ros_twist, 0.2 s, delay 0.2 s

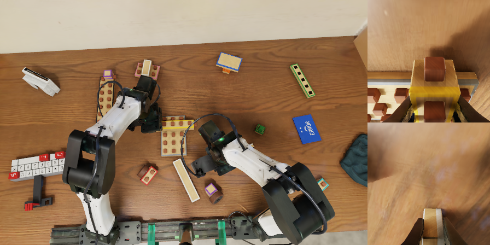R 220 -124 23, 0 0 -100, 92 39 -1, 16. L 370 84 44, 0 -26 -96, 100 4 -1, 32. Camera 48 -5 911, 35 0 -94, -4 -100 -1

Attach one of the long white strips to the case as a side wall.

right_twist: {linear: {x: 0.011, y: 0.009, z: 0.096}, angular: {x: 0.05, y: -0.06, z: -0.07}}
right_gripper: {position: 0.001}
left_twist: {linear: {x: -0.012, y: 0.029, z: -0.033}, angular: {x: 0.05, y: 0.09, z: 0.04}}
left_gripper: {position: 0.000}
